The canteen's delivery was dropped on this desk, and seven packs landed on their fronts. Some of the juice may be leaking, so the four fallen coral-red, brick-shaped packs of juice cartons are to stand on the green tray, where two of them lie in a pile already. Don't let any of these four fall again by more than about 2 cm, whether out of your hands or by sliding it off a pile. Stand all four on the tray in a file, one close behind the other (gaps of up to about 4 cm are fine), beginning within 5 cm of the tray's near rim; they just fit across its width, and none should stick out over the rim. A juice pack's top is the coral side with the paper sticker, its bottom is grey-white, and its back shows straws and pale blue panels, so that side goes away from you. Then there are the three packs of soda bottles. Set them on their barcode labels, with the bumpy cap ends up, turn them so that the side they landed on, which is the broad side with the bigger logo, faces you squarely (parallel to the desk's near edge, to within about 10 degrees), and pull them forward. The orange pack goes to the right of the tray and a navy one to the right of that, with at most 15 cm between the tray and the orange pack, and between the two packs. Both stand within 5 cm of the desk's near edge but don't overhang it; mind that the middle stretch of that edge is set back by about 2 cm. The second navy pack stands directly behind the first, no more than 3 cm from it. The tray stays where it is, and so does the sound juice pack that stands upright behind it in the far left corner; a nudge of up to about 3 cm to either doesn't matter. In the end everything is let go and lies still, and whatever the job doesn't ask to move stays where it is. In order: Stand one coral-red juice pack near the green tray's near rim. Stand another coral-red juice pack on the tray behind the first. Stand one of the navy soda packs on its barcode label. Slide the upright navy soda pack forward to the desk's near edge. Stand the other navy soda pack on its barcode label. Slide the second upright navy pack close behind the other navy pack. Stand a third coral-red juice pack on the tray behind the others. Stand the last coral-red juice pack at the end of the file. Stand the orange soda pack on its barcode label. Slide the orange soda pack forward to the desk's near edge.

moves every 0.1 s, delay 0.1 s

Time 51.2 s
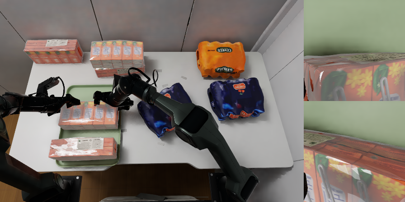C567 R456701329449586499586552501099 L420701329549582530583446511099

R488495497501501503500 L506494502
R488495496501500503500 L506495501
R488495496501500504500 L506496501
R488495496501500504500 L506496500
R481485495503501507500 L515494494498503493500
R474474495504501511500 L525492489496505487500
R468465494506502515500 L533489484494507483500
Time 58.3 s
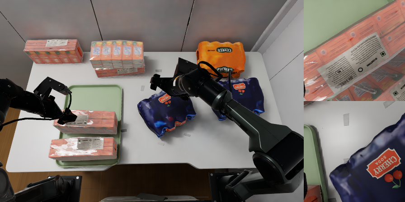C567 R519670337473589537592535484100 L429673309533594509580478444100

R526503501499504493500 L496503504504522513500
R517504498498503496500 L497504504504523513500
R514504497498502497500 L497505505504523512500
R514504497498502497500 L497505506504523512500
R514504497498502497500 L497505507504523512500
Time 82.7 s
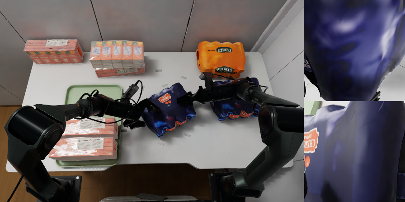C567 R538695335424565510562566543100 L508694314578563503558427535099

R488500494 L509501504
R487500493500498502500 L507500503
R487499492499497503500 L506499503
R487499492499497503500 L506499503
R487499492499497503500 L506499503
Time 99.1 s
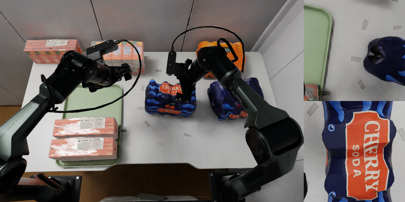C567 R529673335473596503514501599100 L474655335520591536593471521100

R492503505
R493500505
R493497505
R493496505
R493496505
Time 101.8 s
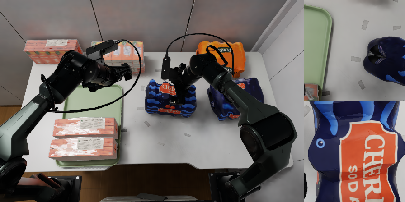C567 R526681336473596505513498599100 L474655335520591536593471521100

R500503497
R500502498
hold
hold
R500500500499499500460
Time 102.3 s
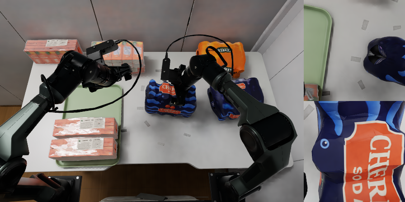C567 R525682336472596504512499599100 L474655335520591536593471521100

R500500500499499500460
R500500499499500500460
R500499500500500500460
R500499500500500500460
R500499499500500500460
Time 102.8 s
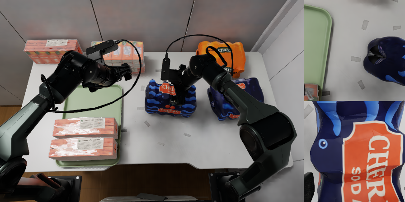C567 R525682336472596504512499599085 L474655335520591536593471521100

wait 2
R507501486497501498490
R513503473493503495490
R516504465491503494490
R523505456491506492490
R527505449491508491490
R530505445491511490490
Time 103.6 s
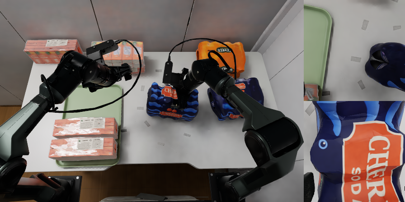C567 R529682329475597505518500598085 L474655335520591536593471521100

R531505444491511490490
R533506446491511490490
R534506447492511490490
R536506449492510490490
R538505450492508490490
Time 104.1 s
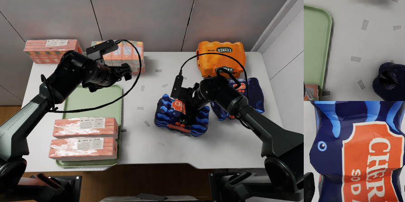C567 R539682314483598505531500595085 L474655335520591536593471521100

R541505453492505489490
R545505455492503488490
R549505459492499488490
R552504463493497488490
R555504468493495489490
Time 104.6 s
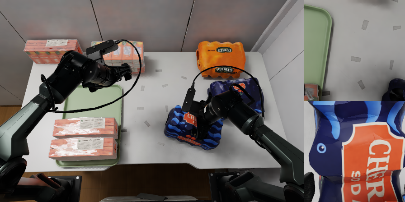C567 R550681302490599503534500594085 L474655335520591536593471521100

R556503471494494488490
R557503474495492488490
R557502476495491488490
R558502479496489488490
R559501482497488488490
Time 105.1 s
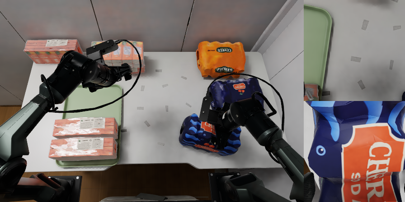C567 R567681295497600501525500597084 L474655335520591536593471521100

R559501484497488488490
R559501486497488488490
R559500487498488488490
R558500487498488488490
R545500489498491489490
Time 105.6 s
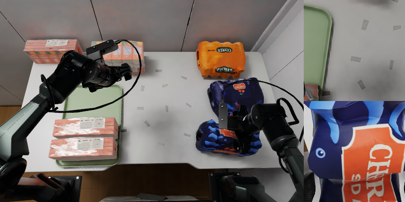C567 R585681292504600500512499599084 L474655335520591536593471521100

R541500491499492490490
R538500492499493491490
R537500492499493491490
R535500492499494491490
R532499493499494491490
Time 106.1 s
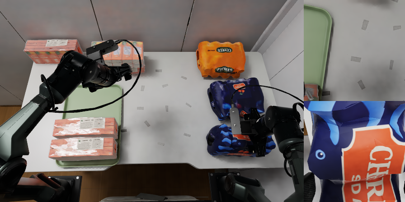C567 R595681290509600500504499600084 L474655335520591536593471521100

R529499494499495491490
R527499495499496491490
R526499495499496492490
R526499495499496492490
R526499495499496492490
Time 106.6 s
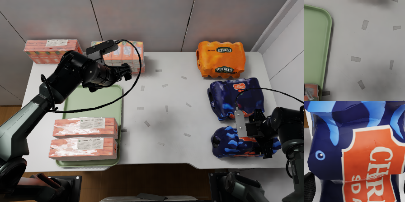C567 R599681290511599501500499600083 L474655335520591536593471521100

R524499496500497492490
R521499497500497492490
R519500497500498493490
R518500497500498493490
R517499498499498493490
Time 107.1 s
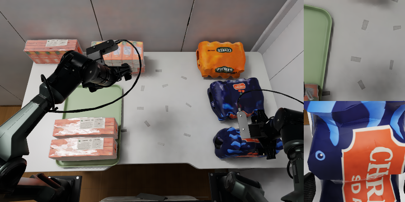C567 R601681289511599501499499600083 L474655335520591536593471521100

R517499498499498493490
R517499498500498493490
R516499498500498493490
R516499498500498493490
R506500499500499498517
R497501500500500502517
R497501500500500502514
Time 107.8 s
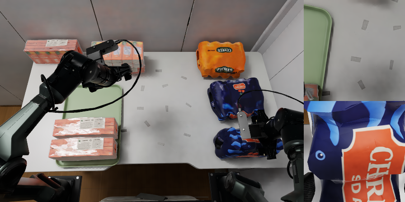C567 R601681289511599501498499600098 L474655335520591536593471521100

R497494500
R499487501
R500479501504501499500
R501473501508500497500
R501480500507500497500
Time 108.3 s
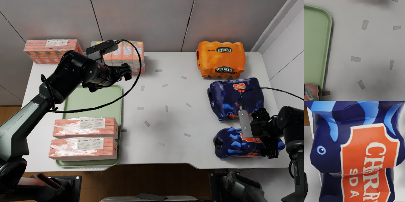C567 R600675290511599506498495600098 L474655335520591536593471521100

R501489500504500498500
R501496500
R501497500
R501497500
R502497500
R501498500
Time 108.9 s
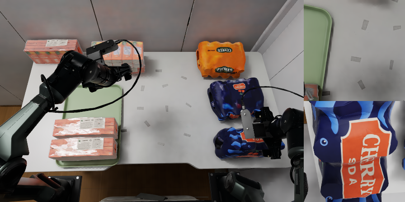C567 R600673290512599507498493600098 L474655335520591536593471521100

hold
hold
hold
hold
R508495512501503501460
R515490524502505502460
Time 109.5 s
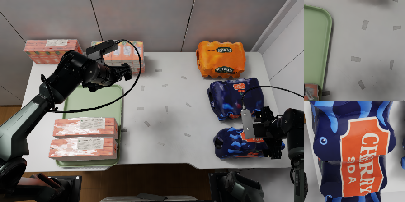C567 R600672291512599509498491600085 L474655335520591536593471521100

R521487533503506503460
R523492535502507504460
R524497536501508504460
R525498536502508504463
R518501525501506503479
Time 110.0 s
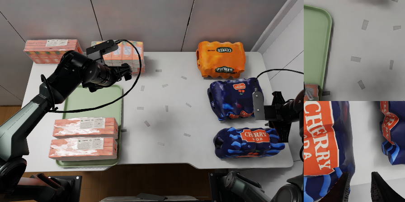C567 R609668305509599510508489599003 L474655335520591536593471521100

R518504524502506504500
R522507528502507504500
R527508534503508504500
R520507526502506503500
R520510525502506503500
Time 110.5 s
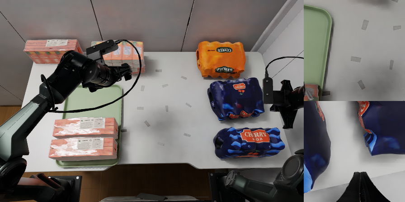C567 R617670316505599511517488598000 L474655335520591536593471521100

R521514527502507504500
R526518532503508505500
R519514524503506504500
R519515524503506504500
R521517526503506504500
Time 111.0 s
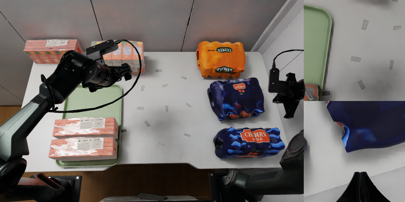C567 R625675326500599513525487596000 L474655335520591536593471521100

R525521531504507505500
R526525532504507505500
R525527532504507505500
R525528532504507505500
R520531527503507504500
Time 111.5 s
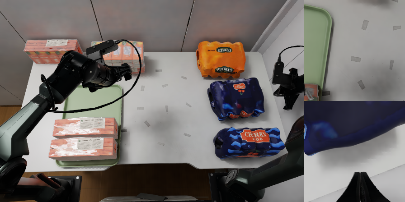C567 R634685339495598517534486593000 L474655335520591536593471521100

R515531521503506503500
R510529516502504503500
R508524513502504502500
R507518510502503502500
R505515507502502501500
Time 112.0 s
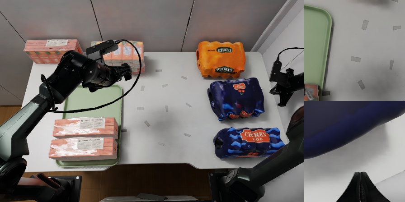C567 R636695344492598518538486592000 L474655335520591536593471521100

R504514504
R503513502
R501514500
R500515499
R500515499
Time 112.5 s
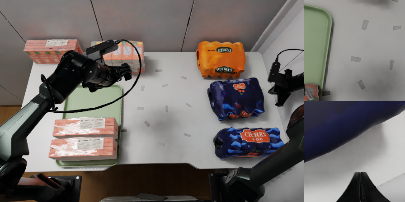C567 R637698345493598520539485591000 L474655335520591536593471521100

R500515499
R500512499
R500509498
R500507498
R500506498
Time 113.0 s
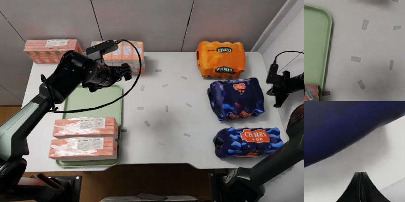C567 R637700345492598519539485591000 L474655335520591536593471521100

R500506499
R500506499
R500505499
R500504499
R500502499
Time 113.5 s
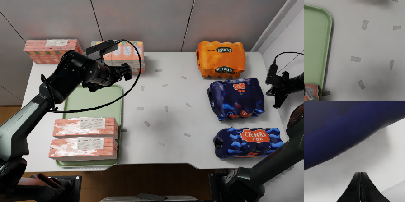C567 R636701345492598519539485591000 L474655335520591536593471521100

hold
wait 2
R493500498
R486500496
R474501493498499502500
R466499493497497505500
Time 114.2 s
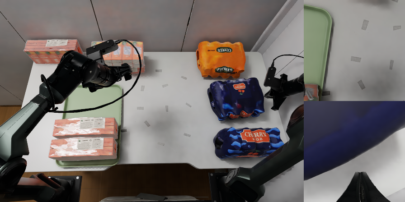C567 R634703342491598518540487591000 L474655335520591536593471521100

R459500494496495507500
R456501493495494508500
R448501492496491508500
R438501491496489507500
R433501492496487507500
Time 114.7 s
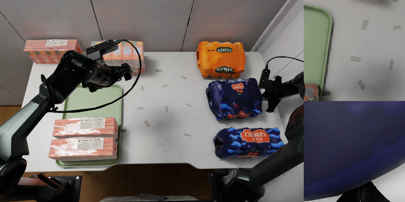C567 R626703340489598517536488593000 L474655335520591536593471521100

R432501493496487506500
R446501494497490506500
R451500494497491506500
R456500494497491505500
R458499494498491504500
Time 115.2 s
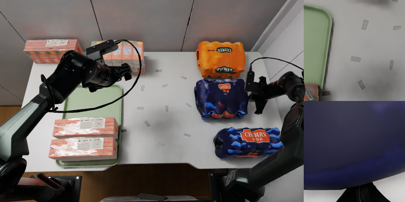C567 R612703338487598515525488596000 L474655335520591536593471521100

R461500495497493505500
R463500495497493505500
R465500495497494505500
R465500495497494505500
R466500495497494505500
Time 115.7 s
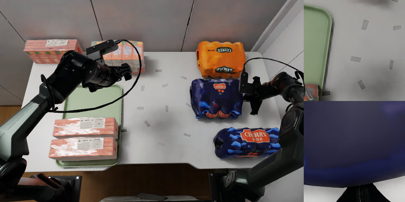C567 R607703338486598515520488597000 L474655335520591536593471521100

R466499495497494505500
R466499495497494505500
R467499496498495505500
R470499496498496504500
R474500496498496504500
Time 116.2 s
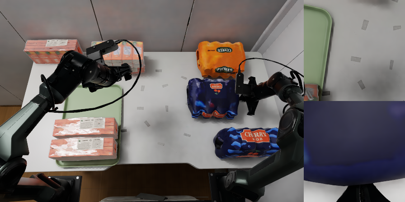C567 R603703337486598515517488598000 L474655335520591536593471521100

R476500497497497504500
R478500497497497505500
R478500497497497505500
R478500496497497504500
R478499497497497505500
R478499497497498505500
R491492497498498503540 L511504502498501498500
R504484498499499502540 L521508503497502495500
R504484498499499502540 L520509503497502496500
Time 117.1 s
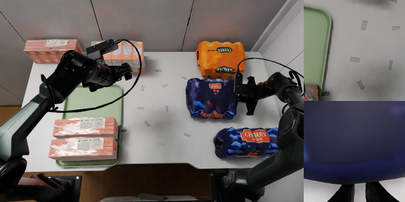C567 R602701337484598514516489598037 L476656335522591535593469520100

R515480500500499501540 L525513503496503495500
R527476503502500498540 L529513506496504494500
R524479503502500498540 L525510506498503494500
R516480500501504500523 L530513506498503493500
R509480496499508503509 L536515507497503491500
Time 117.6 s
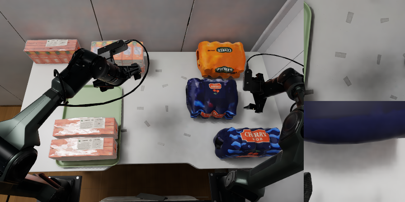C567 R609696338484598515518488598098 L484659336529591530592465519100

R507477495498511505500 L544518508496504489500
R505481497499510504500 L534514506497503492500
R501485498499511505500 L534513506498502492500
R499488498499512506500 L537514507498502491500
R498488498499514507500 L544516508497503489500
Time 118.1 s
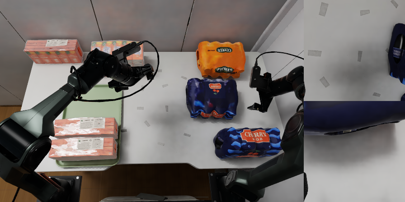C567 R611692336480597515531492595099 L498664339540588526588455517100

R499489499500510505500 L534514506498502492500
R498489499500510505500 L534514505498502492500
R497490499499511506500 L537515505498502491500
R496491499499514508500 L543517505498502489500
R497492499499511506500 L533514504498501492500
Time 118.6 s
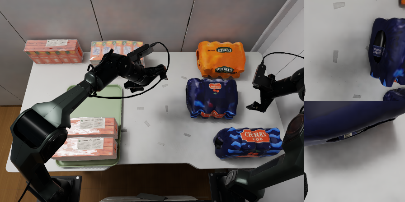C567 R610690336475595517546497589099 L512670341551584521583446516100

R497492499499511506500 L533515503499501492500
R496492498499511506500 L536516504499501492500
R495492498498513508500 L542518504499501490500
R496493498498510506500 L531515503499501493500
R495494497498510507500 L531516502499501493500
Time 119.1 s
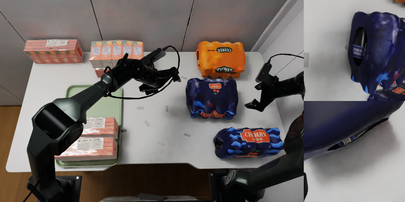C567 R609689336470594519560503580099 L526677341559579518577438516100

R495494498498511507500 L534517503499500492500
R494494498498513508500 L540521503499500491500
R495495498498510506500 L530517502499500493500
R495495498498510507500 L529520501499500494500
R494494498498511508500 L530523502500499494500
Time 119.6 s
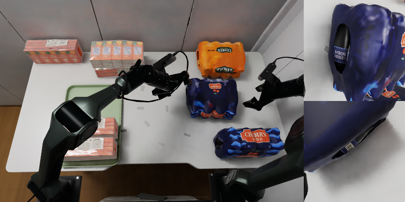C567 R608688336466592522570509571099 L538683342566573516572432516100

R494494498497513509500 L533526503500499494500
R492494499496516511500 L529531501500499496500
R492493499496519512500 L523532501
R491494500496520514500 L514522502
R492493501496521514500 L507512503
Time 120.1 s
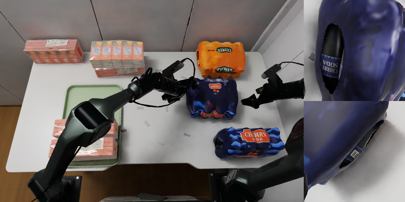C567 R606687336459588526582523552099 L548694342569571516569429516100

R492493502496520514500 L503504503
R492493502495520515500 L502500504
R493493503495520515500 L502501503
R493493503495520515500 L502501503
R494495504495520515500 L501502502
